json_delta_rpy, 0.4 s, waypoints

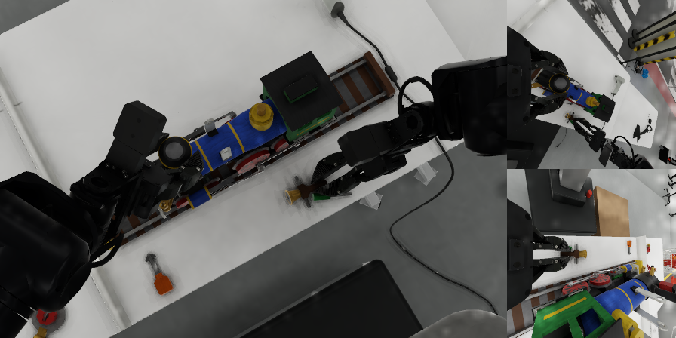R 329 -174 24, 9 58 -81, 99 -14 1, 12. L 462 16 202, 28 -51 -81, -88 -48 0, 49. Camera 216 34 1101, 18 -11 -98, -52 -86 0

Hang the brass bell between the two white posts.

{"right": {"position": {"x": 26.6, "y": 19.1, "z": 111.4}, "rotation": {"roll": -3.2, "pitch": -18.0, "yaw": 18.3}, "grip": 0.00}, "left": {"position": {"x": 0.1, "y": -0.2, "z": 0.0}, "grip": 0.06}}
